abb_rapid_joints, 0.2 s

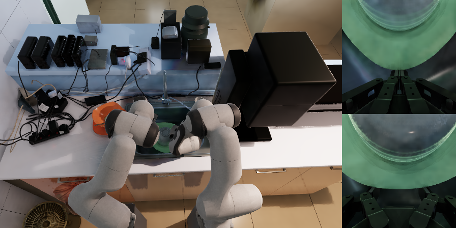R joints 8 46 6 -135 -2 186 -95, 457 -113 63, 8 10 -99, 90 -44 3, 69. L joints -31 52 16 -107 -37 153 90, 585 110 92, -1 -6 -100, -85 52 -2, 1. Camera -136 -10 1400, 53 -3 -85, -5 -100 1
T_ROB_R: MoveAbsJ [8.2,45.9,6.1,-134.6,-2.0,185.9,-95.1], vmax, fine, tool0;
T_ROB_R: g_MoveTo 68.9;
T_ROB_L: MoveAbsJ [-30.6,52.1,16.3,-106.6,-37.2,153.3,89.6], vmax, fine, tool0;
T_ROB_L: g_MoveTo 1.3;

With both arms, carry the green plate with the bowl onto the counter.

T_ROB_R: MoveAbsJ [7.1,35.7,9.8,-138.6,-2.3,183.0,-95.6], vmax, fine, tool0;
T_ROB_R: g_MoveTo 68.8;
T_ROB_L: MoveAbsJ [-35.1,46.0,17.2,-110.5,-35.9,147.7,85.5], vmax, fine, tool0;
T_ROB_L: g_MoveTo 0.0;
